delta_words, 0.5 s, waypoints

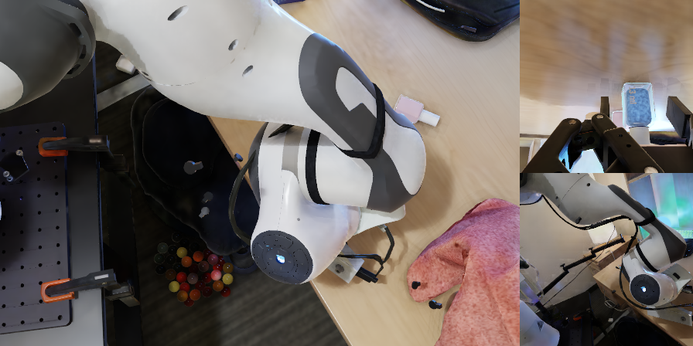R 169 901 321, 43 70 57, -80 0 60, 59. Camera 926, 0 95 31, 100 0 0

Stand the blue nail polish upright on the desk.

R left 15 up 36 near 19 tipaway 0 open 13
